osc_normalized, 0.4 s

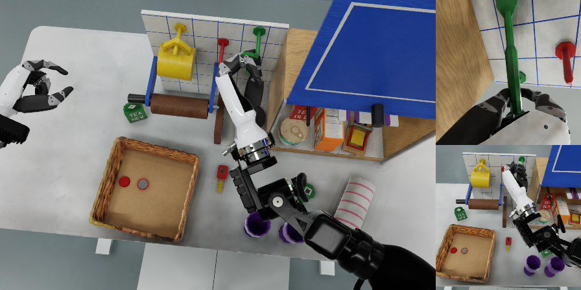R 527 -31 254, 93 -34 9, 32 93 19, 5, tips -3 155 188, -4 163 211, -19 118 166, -41 124 160, -62 131 156. L 469 336 171, 53 -77 -35, 83 42 36, 25, tips 13 120 201, 14 165 216, 27 115 170, 49 119 164, 70 124 158. Camera 176 0 757, 32 3 -95, 13 -99 1

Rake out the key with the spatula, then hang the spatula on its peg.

[0.016, 0.026, 0.003, 0.095, -0.139, -0.017, 1.00, 0.000, 0.000, 0.000, -0.001, -0.006, -0.001, 0.000, 0.000, 0.000, 0.000, 0.000, 0.000, 0.000, 0.000, 0.000, 0.000, 0.000, 0.000, 0.000, 0.000, 0.000, 0.39, 0.000, 0.000, 0.000, 0.000, 0.000, 0.000, 0.000, 0.000, 0.000, 0.000, 0.000, 0.000, 0.000, 0.000, 0.000]
